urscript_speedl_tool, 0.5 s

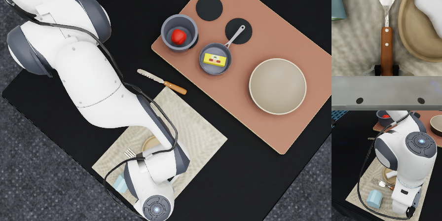R -27 861 -189, 0 100 0, 67 0 75, 20. Camera 880, -1 100 9, 100 1 0

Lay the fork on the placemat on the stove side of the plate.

speedl(in_tool([0.000, 0.008, -0.056, -0.01, 0.00, 0.00]), a=5)
rq_move(255)
